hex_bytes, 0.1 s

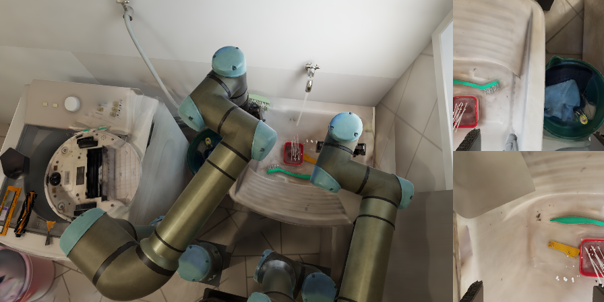R 301 914 327, 23 96 13, -96 21 18, 88. L -41 797 399, 1 100 0, -99 1 17, 87. Camera 1391, -9 93 36, 99 10 0

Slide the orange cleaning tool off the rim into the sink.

8068156FE77E7CE814000800800800800800800012
